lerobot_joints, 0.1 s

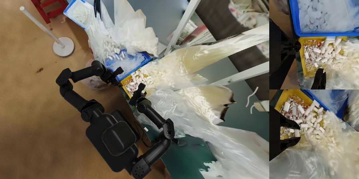R joints -77 -4 97 -98 -131 13 -83, 391 146 69, 48 8 -87, 34 -94 10, 32. L joints 48 71 40 -121 113 65 16, 279 317 39, 20 -44 -87, -12 -90 43, 0. Camera 212 46 1458, 10 12 -99, 77 -64 0
{"right_j1.pos": -76.7, "right_j2.pos": -4.1, "right_j3.pos": 96.6, "right_j4.pos": -98.4, "right_j5.pos": -130.9, "right_j6.pos": 12.7, "right_j7.pos": -82.7, "right_grip.pos": 34, "left_j1.pos": 47.8, "left_j2.pos": 70.8, "left_j3.pos": 40.0, "left_j4.pos": -121.2, "left_j5.pos": 112.8, "left_j6.pos": 64.9, "left_j7.pos": 16.2, "left_grip.pos": 0}

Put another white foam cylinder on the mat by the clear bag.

{"right_j1.pos": -82.0, "right_j2.pos": -8.2, "right_j3.pos": 91.4, "right_j4.pos": -106.0, "right_j5.pos": -138.2, "right_j6.pos": 17.7, "right_j7.pos": -86.0, "right_grip.pos": 22, "left_j1.pos": 47.8, "left_j2.pos": 70.8, "left_j3.pos": 40.0, "left_j4.pos": -121.2, "left_j5.pos": 112.8, "left_j6.pos": 64.9, "left_j7.pos": 16.2, "left_grip.pos": 0}
